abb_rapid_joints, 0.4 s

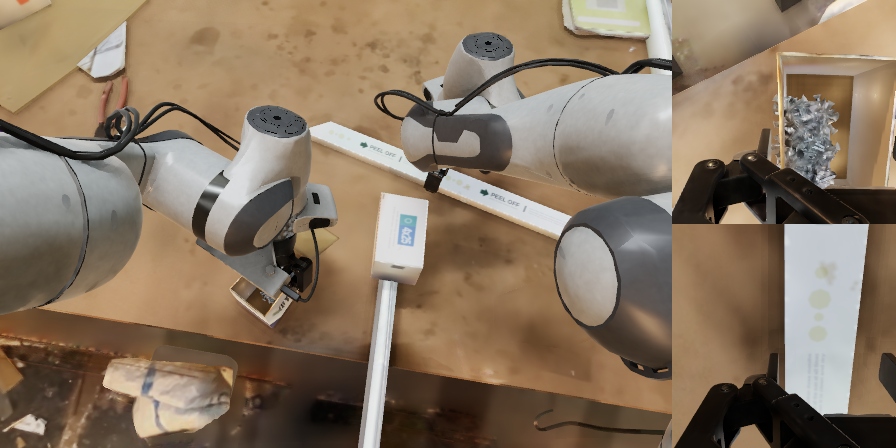R joints 5 38 6 -103 -5 141 -56, 639 -187 30, 0 1 -100, -93 37 0, 74. L joints -21 8 -7 -139 0 131 2, 374 115 89, -23 12 -97, 52 86 -1, 87. Camera 119 -18 851, 43 3 -90, 8 -100 0
T_ROB_R: MoveAbsJ [5.3,37.6,5.9,-103.4,-5.1,141.4,-55.7], vmax, fine, tool0;
T_ROB_R: g_MoveTo 74.2;
T_ROB_L: MoveAbsJ [-21.1,7.5,-6.6,-138.7,0.3,131.4,1.9], vmax, fine, tool0;
T_ROB_L: g_MoveTo 86.8;

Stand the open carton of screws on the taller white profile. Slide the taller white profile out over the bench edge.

T_ROB_R: MoveAbsJ [6.0,40.8,5.0,-101.0,-6.0,142.1,-55.0], vmax, fine, tool0;
T_ROB_R: g_MoveTo 33.7;
T_ROB_L: MoveAbsJ [-21.4,10.6,-6.2,-139.3,1.7,136.1,0.2], vmax, fine, tool0;
T_ROB_L: g_MoveTo 47.2;
